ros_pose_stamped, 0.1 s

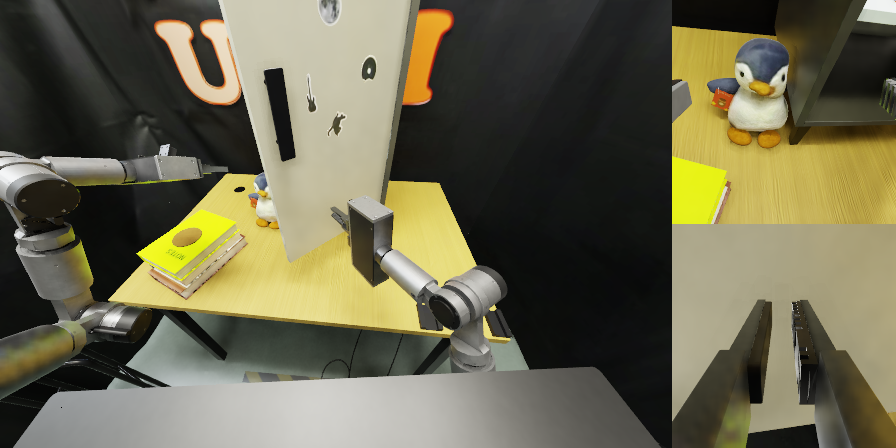R 543 -13 301, 87 46 -16, -14 -8 -99, 10. L 668 314 356, 82 -34 -45, -27 -94 21, 91. Base. Head -2 42. Camera 142 -3 634, 74 -2 -67, -4 -100 -1
right_pose: {position: {x: 0.5432, y: -0.0128, z: 0.3013}, orientation: {x: -0.652, y: 0.394, z: -0.335, w: 0.554}}
right_gripper: {position: 0.0100}
left_pose: {position: {x: 0.6678, y: 0.3144, z: 0.3561}, orientation: {x: 0.850, y: -0.066, z: 0.497, w: 0.162}}
left_gripper: {position: 0.0909}
base: {forward: 0.0000, left: 0.0000, turn_left: 0.000}
head: {pan: -0.033, tilt: 0.731}

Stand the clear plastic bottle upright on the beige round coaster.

right_pose: {position: {x: 0.5433, y: -0.0128, z: 0.3015}, orientation: {x: -0.653, y: 0.394, z: -0.336, w: 0.553}}
right_gripper: {position: 0.0097}
left_pose: {position: {x: 0.6683, y: 0.3013, z: 0.3617}, orientation: {x: 0.834, y: -0.082, z: 0.518, w: 0.172}}
left_gripper: {position: 0.0920}
